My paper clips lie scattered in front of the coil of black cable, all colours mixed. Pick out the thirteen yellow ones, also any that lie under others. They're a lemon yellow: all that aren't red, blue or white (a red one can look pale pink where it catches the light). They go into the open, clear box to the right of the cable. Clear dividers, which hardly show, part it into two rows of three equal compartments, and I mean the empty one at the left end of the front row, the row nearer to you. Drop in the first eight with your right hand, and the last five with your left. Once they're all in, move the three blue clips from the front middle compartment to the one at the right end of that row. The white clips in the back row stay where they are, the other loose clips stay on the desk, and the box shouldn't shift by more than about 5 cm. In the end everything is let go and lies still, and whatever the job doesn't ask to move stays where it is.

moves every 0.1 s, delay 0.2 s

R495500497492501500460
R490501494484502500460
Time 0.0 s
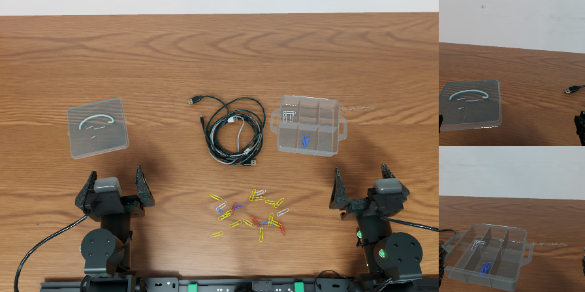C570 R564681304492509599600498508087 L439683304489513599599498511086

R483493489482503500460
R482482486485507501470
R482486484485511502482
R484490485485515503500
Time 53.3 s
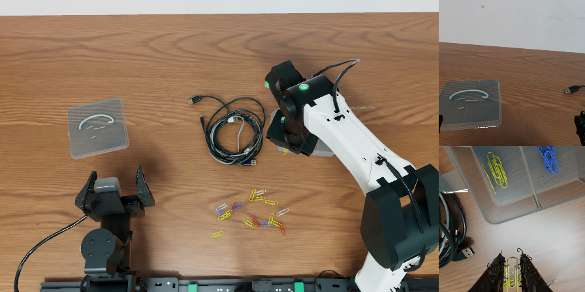C570 R532703324499600501591501458007 L439683304489513599599498511086

R505511518497488499493
R505512518497489499493
R506513515497490499493
R505513512497491499493
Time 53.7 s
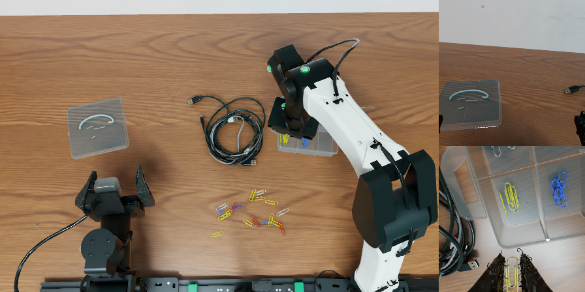C570 R533703331499600501594502467007 L439683304489513599599498511086

R504512508497493499493
R504514507497493499493
R504515506497492499493
R505516507497490499493
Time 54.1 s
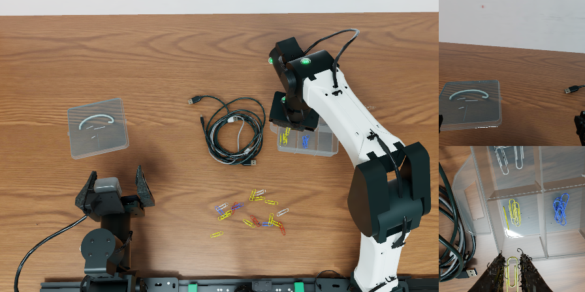C570 R533703335499600501597501475007 L439683304489513599599498511086

R505517508497489500493
R504515506497492500493
R504514503496494500493
R502513501497497500493
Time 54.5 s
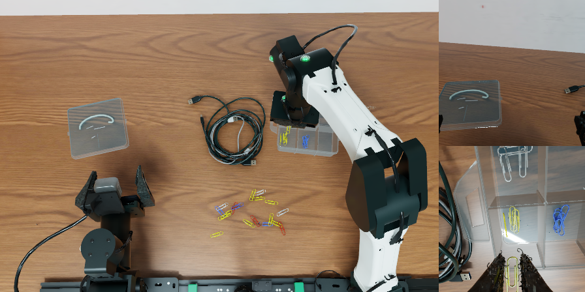C570 R534705337499600501599501483007 L439683304489513599599498511086

R502512501497498500493
R502512500496499500493
R502512500496499500493
R502511500
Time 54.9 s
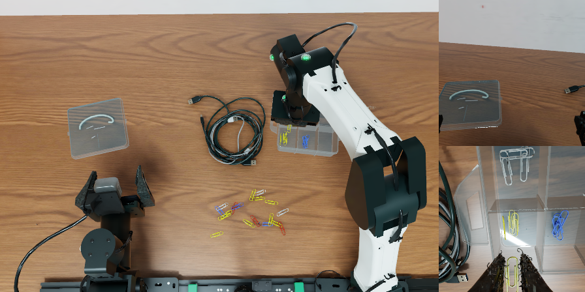C570 R534705338499600501599501486007 L439683304489513599599498511086

R501506499
R499502499
R499501499
hold
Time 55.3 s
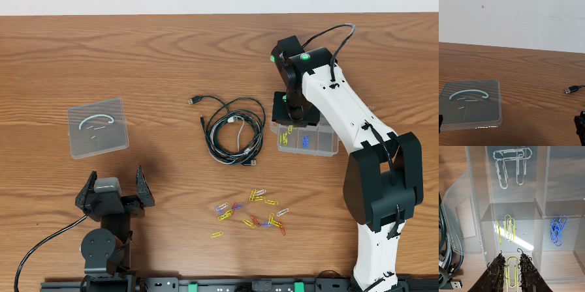C570 R535708338500600499599500487007 L439683304489513599599498511086

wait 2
R498507494
R498512490498500499493
R499514486497500499493
R498514489
R498514492
R498513494
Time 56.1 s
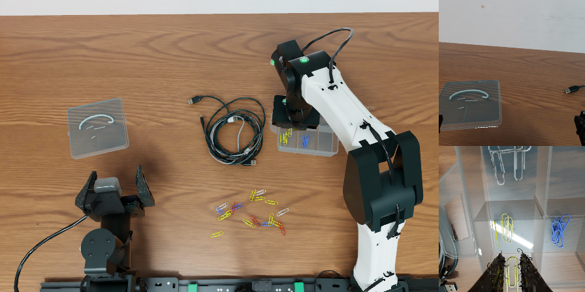C570 R535711337500600497599499487007 L439683304489513599599498511086

R499513493
R498513494499500499493
R498514494500500499493
R498515494
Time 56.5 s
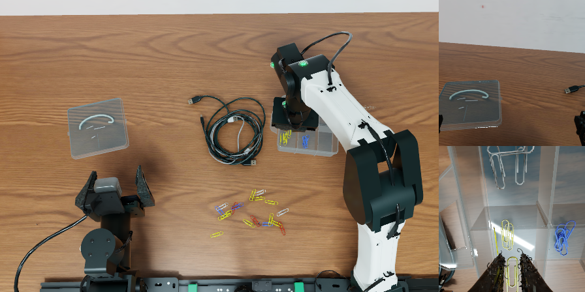C570 R535713337500600498599500487007 L439683304489513599599498511086

R499513492
R499511492
R499509492498501499514
R499508492498500499505
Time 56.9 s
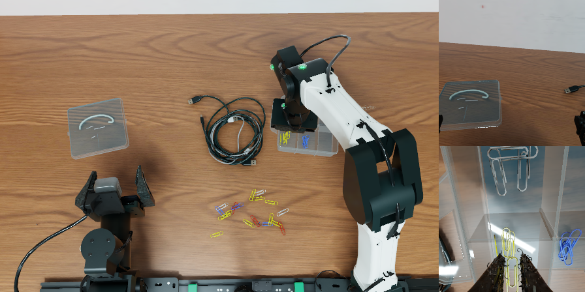C570 R535715338499600500599501487007 L439683304489513599599498511086

R499508493
R499508493
R498506494
R498503496
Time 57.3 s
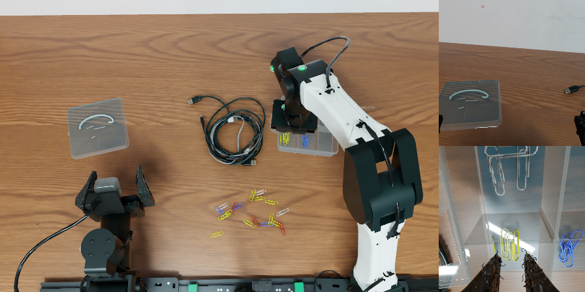C570 R535716337500600499599500487012 L439683304489513599599498511086

R498501498
hold
hold
hold
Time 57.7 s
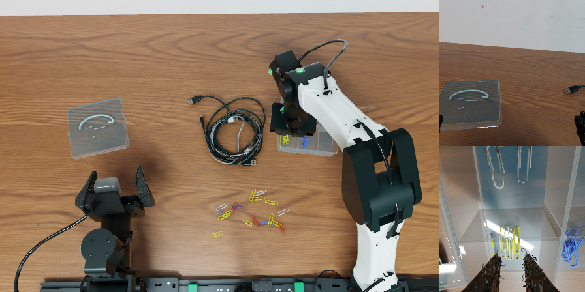C570 R535717336500600498599500487012 L439683304489513599599498511086

hold
R498494504502500501500
R496488508505500502500
R497478508505500502500
R497468507504500501500
R497460507504500502500
R496454512507500502500
R495460506507492503500
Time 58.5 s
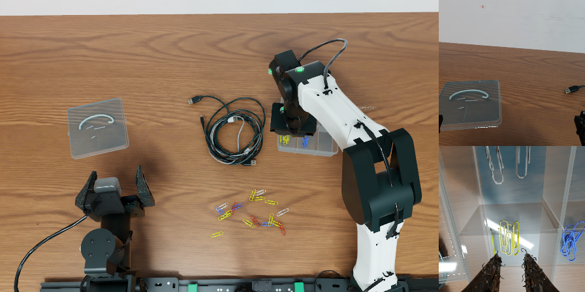C570 R535716335500600497599499487012 L439683304489513599599498511086

R494465500507485503500
R492470490506478503500
R491474480505474502500
R492482470504472501506
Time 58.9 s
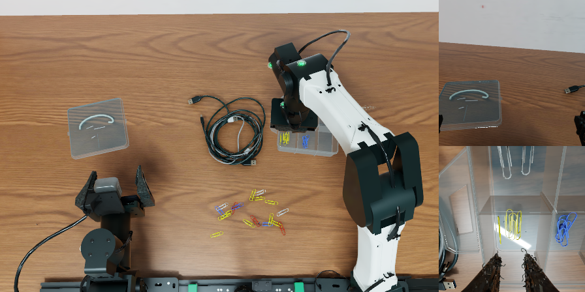C570 R534711336500600497600499490012 L439683304489513599599498511086

R492487465503471501506
R491490465503471501500
R491492466504471501500
R491495466504471502500
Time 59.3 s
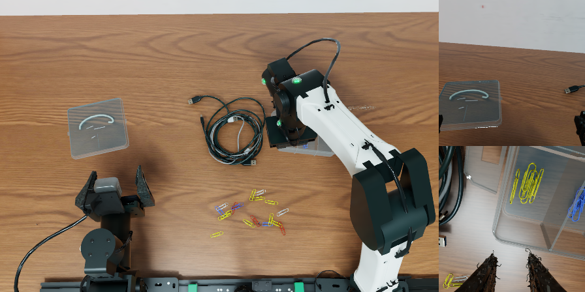C570 R531709324501600497598500519017 L439683304489513599599498511086

R492497466503471502500
R493499467503472501500
R492501468503472501500
R492503470503472502500
